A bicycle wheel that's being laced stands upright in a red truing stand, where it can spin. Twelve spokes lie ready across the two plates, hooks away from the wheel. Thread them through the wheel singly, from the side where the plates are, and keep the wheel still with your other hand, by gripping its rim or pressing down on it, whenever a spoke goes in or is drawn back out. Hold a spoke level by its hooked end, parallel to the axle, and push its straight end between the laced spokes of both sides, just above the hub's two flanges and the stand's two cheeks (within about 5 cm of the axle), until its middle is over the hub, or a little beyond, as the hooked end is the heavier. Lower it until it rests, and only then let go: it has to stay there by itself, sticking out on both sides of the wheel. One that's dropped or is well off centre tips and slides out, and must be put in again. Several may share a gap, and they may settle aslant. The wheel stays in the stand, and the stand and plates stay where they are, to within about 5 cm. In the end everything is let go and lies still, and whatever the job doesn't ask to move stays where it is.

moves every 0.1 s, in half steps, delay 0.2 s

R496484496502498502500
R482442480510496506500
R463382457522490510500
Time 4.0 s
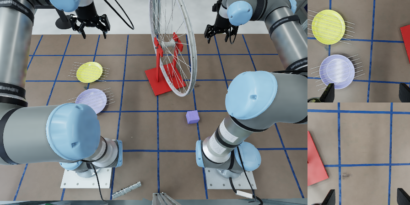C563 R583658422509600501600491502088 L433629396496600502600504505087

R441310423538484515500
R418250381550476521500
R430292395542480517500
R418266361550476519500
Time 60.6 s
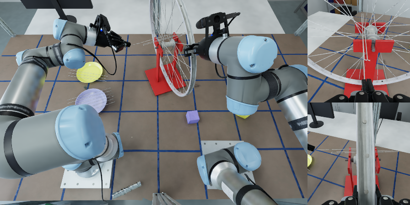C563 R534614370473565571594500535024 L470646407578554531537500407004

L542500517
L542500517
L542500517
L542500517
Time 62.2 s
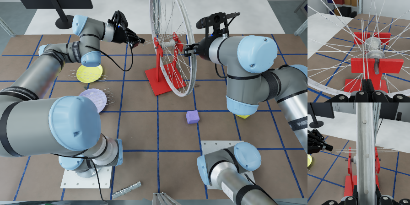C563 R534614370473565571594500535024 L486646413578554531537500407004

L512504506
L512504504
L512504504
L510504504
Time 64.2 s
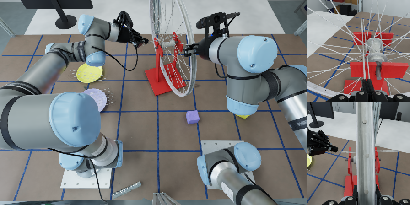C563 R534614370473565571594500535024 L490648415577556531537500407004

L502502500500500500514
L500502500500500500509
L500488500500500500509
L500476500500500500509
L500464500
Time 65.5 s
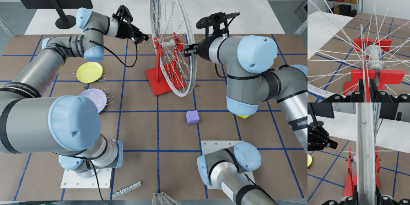C563 R534614370473565571594500535024 L490642415577556530537499407012

L500494498
L500496498
hold
hold
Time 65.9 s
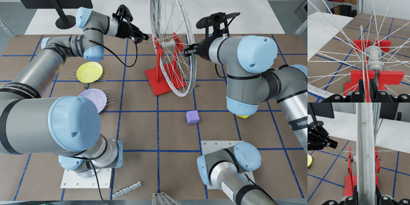C563 R534614370473565571594500535024 L490642415577556531537500407012

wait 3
L496504506
L484512518500500504500
L467522537500500506500
L443538559498502512500
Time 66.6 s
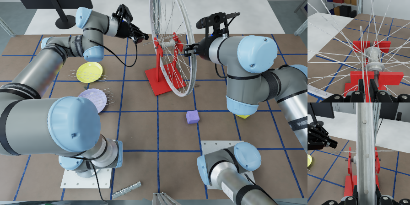C563 R534614370473565571594500535024 L490642415577556531537500407012

L417552581498504516500
L391570600496506518500
L364586614496508520500
L340600622494512522500
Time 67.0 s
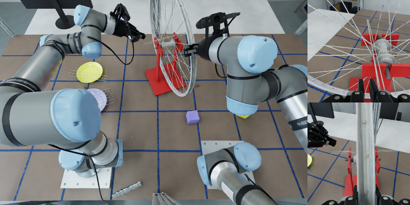C563 R534614370473565571594500535024 L483646422575560530536502407012

L314616623492514524500
L292628619490518522500
L335602588492516516500
L321610579492518514500
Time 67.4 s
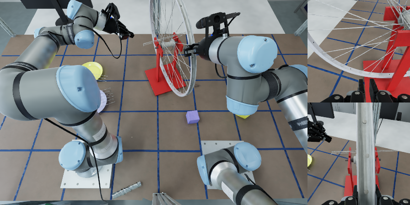C563 R534614370473565571594500535024 L460660439569568524530503405012

L307618569490522512500
L279634561490526510500
L321610545490522508500
L306618531490524504500
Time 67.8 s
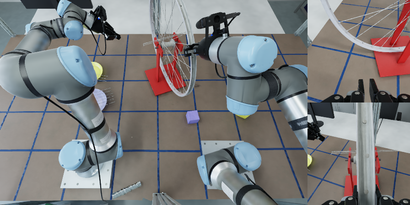C563 R534614370473565571594500535024 L441672447567572517523501403012

L296624515490528500500
L276634501490532494500
L320608497492526494500
L316610483494526490500
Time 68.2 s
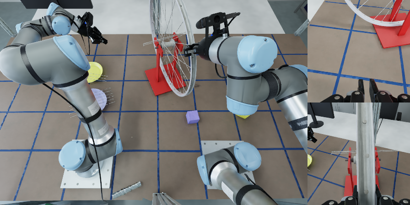C563 R534614370473565571594500535024 L413689451568574505511497401012

L314610469496528486500
L303616455496530480500
L301616441498530476500
L309612431500530472500
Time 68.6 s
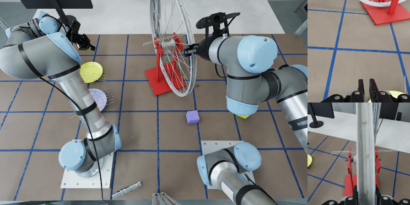C563 R534614370473565571594500535024 L394700448571571497501495400012

L325602425502528472500
L345592422504524472500
L365578426504520472500
L389566434506516474500
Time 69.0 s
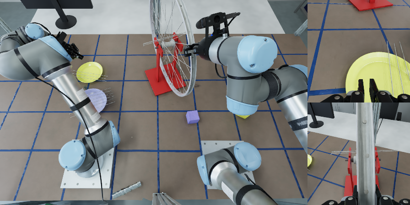C563 R534614370473565571594500535024 L371713440577563488488495401012

L413550443504512478500
L439536459504510484500
L462524473502506490500
L478514484502504494500
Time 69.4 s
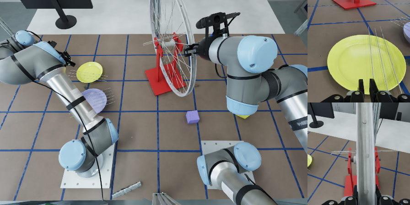C563 R534614370473565571594500535024 L358721432582554483481499402012

L488508492
L494506496
L496504498
hold
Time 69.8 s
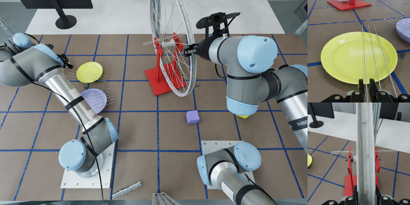C563 R534614370473565571594500535024 L356722431583553483480500402012

hold
hold
hold
L500510500
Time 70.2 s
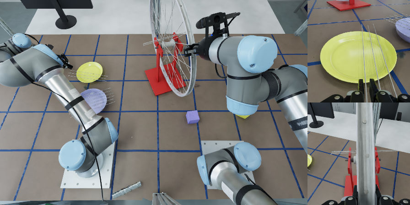C563 R534614370473565571594500535024 L355723431583553483479500402012

L500528498
L500538498
L502534498
L502526498
L502516498
L502508500
